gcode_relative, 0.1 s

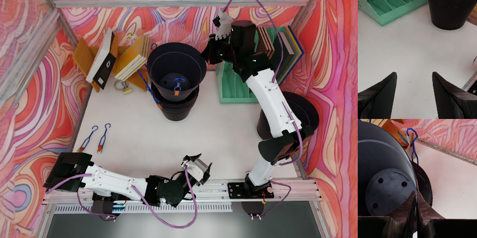R 463 -87 384, 78 54 -30, 51 -84 -18, 2. L 80 -80 215, 73 -68 -1, -68 -73 -3, 48. Camera -111 15 849, 50 0 -86, -1 -100 -1

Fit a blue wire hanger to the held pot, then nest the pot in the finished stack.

T1 G91 G1 X2.4 Y1.2 Z-9.7 A-0.4 B0.8 C-0.1 S0.0
T2 G91 G1 X0.0 Y0.0 Z0.0 A0.0 B0.0 C0.0 S48.1
